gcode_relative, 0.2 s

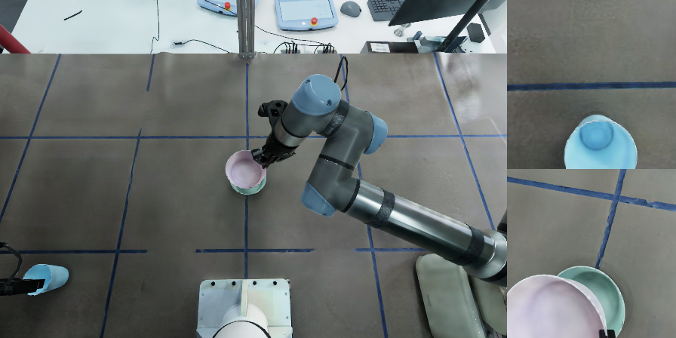R 442 -60 132, -6 28 -96, 24 -93 -28, 2. L 128 557 116, 0 -1 -100, -2 -100 1, 88. Camera 184 -22 786, 35 -1 -94, -1 -100 0

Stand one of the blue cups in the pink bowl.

T1 G91 G1 X0.7 Y-0.7 Z-11.7 A0.0 B0.0 C0.0 S0.0
T2 G91 G1 X2.7 Y-1.1 Z-6.7
